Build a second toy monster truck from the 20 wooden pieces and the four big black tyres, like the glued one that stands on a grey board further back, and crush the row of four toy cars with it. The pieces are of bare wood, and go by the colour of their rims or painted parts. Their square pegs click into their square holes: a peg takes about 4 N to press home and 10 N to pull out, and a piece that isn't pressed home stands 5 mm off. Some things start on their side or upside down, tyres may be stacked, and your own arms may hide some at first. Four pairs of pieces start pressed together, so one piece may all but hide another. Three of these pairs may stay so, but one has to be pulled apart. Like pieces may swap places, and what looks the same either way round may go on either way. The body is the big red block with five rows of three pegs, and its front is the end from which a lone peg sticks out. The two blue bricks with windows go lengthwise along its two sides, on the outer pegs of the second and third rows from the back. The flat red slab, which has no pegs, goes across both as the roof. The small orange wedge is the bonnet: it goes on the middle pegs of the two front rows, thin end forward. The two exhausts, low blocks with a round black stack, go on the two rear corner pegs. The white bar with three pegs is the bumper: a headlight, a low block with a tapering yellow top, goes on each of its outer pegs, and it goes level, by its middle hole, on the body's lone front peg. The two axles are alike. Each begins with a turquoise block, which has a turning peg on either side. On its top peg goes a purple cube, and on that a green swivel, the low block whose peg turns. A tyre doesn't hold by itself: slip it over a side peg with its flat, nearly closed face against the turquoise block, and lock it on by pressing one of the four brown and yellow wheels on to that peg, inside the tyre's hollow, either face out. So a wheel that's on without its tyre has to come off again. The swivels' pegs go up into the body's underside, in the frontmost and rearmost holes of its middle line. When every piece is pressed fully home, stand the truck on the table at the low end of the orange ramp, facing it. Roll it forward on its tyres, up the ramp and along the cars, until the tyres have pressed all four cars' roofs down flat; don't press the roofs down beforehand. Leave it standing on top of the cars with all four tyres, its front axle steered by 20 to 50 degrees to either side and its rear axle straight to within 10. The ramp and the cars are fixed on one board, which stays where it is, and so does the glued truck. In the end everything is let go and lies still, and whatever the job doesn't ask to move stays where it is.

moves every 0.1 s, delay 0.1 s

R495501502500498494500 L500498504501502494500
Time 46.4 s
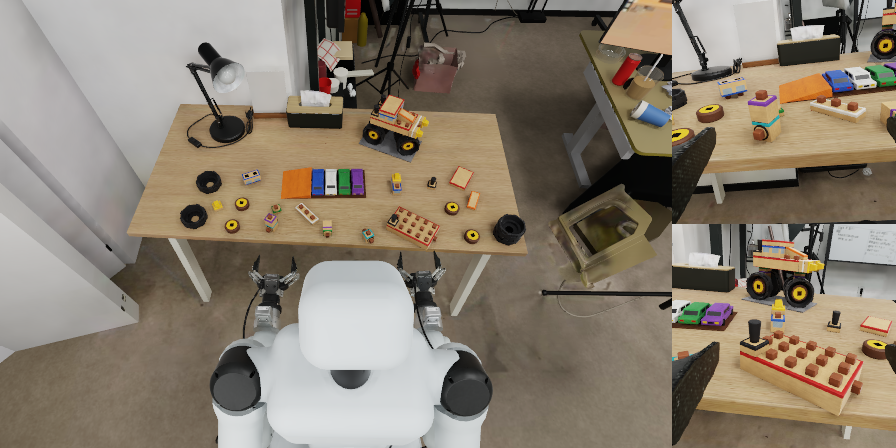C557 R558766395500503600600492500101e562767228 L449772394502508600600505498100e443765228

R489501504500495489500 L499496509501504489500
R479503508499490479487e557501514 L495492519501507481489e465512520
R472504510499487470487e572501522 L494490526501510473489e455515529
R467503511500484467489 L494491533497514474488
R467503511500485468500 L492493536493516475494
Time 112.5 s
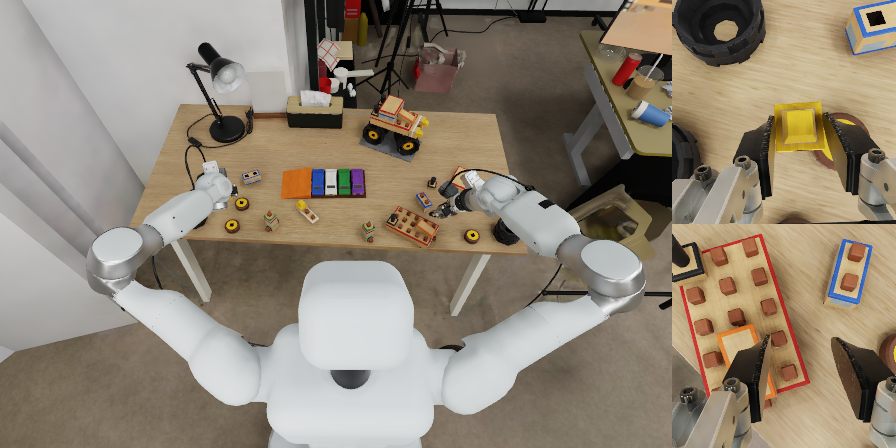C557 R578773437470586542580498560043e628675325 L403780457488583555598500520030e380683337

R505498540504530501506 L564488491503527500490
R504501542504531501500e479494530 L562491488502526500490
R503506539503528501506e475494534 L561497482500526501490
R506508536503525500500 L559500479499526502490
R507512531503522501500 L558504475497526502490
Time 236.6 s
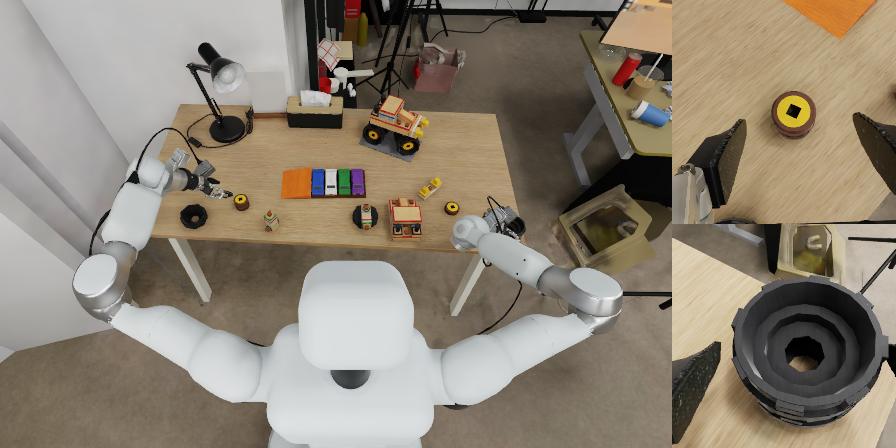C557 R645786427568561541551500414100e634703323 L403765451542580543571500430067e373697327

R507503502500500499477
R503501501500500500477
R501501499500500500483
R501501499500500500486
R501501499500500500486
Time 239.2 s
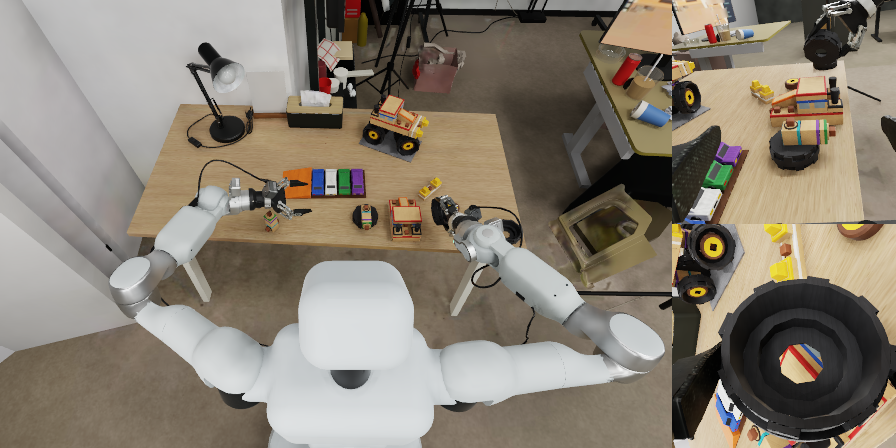C557 R577766431480562576533577446092e641707298 L481750431598515515513509401096e380717336

R430486502510491529490e489574490 L528496495504506492500
R423483501512491534490e483582490 L507500500
R425482500513492536490e477586489 L495499504
R433484500511493535490e470584490 L497499502
R448490500508494526490 L498499501
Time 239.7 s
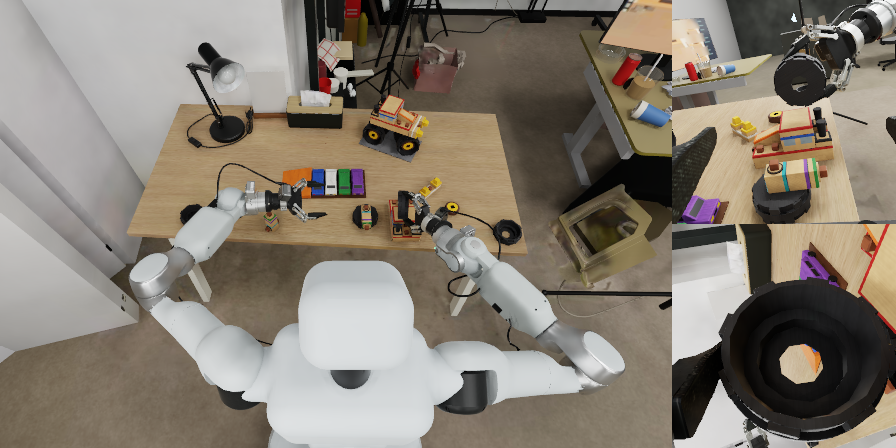C557 R543758432446531578501593464092e635734297 L492749428600505507506512401100e386723342

R453488503508494521490 L498500501
R455489503507494520490e457560501
R458493502506495518490e449562499
R463491504506496518490
R463490504506496518490
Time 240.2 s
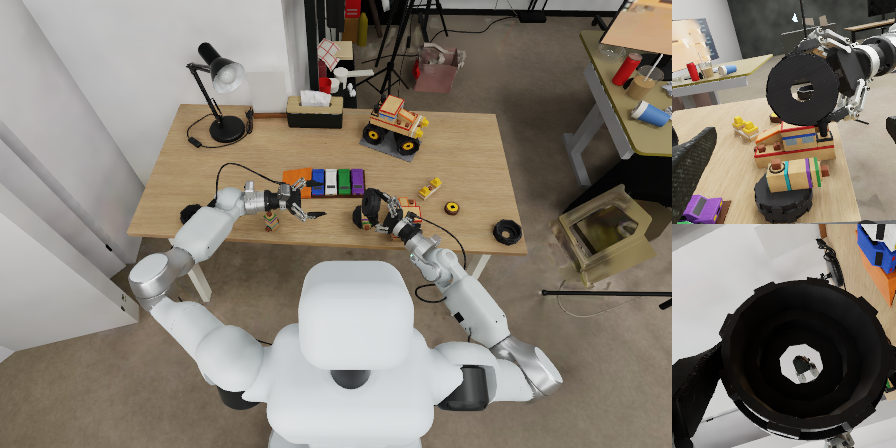C557 R519752432432497573469592475092e615764297 L491749429600505507506513401100e386723342

R461491503506495517490e449538505
R459492502506495517490e443537505
R479496504503498511490
R496501503
R503498502
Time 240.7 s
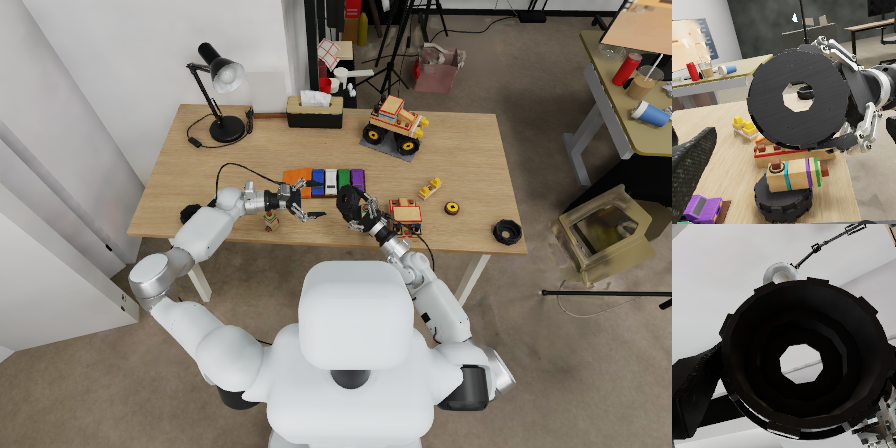C557 R502749432431474567449584479092e595778300 L491749429600505507506513401100e386723342

R502497502
R501497501
R501497501
R501498501
hold
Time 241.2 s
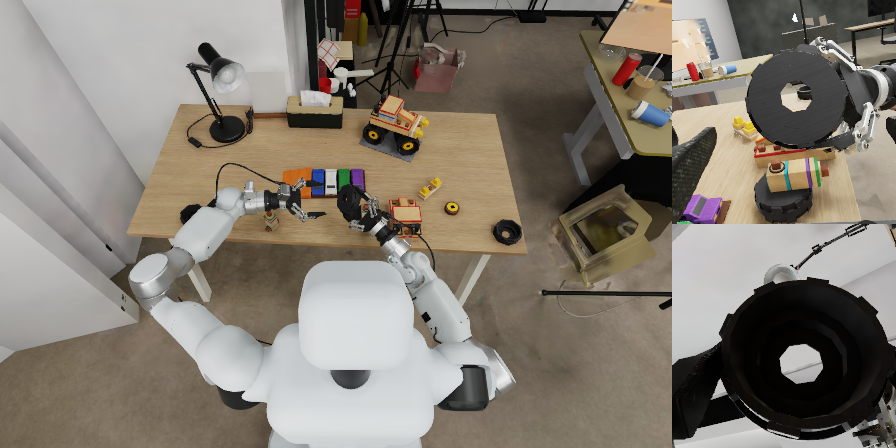C557 R503749433431474567449584480092e596778300 L491749429600505507506513401100e386723342

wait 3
L504500500
L509500501
L518501501
L526501500500500501500
L531502499
